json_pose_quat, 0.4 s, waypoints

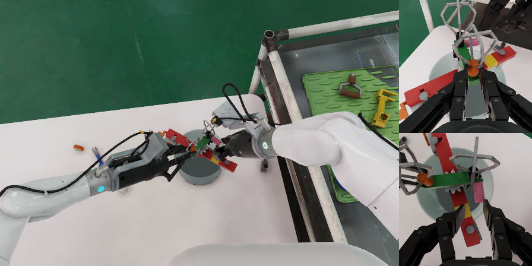R 561 -60 205, 31 36 -88, 68 -73 -5, 26. L 540 27 203, 45 -74 -49, -85 -53 3, 14. Camera 235 -3 1037, 40 1 -92, 2 -100 0
{"right": {"position": [0.561, -0.060, 0.205], "rotation": [0.114, -0.904, -0.350, -0.218], "gripper": 0.026}, "left": {"position": [0.540, 0.027, 0.203], "rotation": [0.254, 0.758, -0.413, 0.435], "gripper": 0.014}}

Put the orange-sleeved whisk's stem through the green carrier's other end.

{"right": {"position": [0.561, -0.059, 0.205]}, "left": {"position": [0.533, 0.024, 0.200], "rotation": [0.224, 0.783, -0.369, 0.449], "gripper": 0.000}}
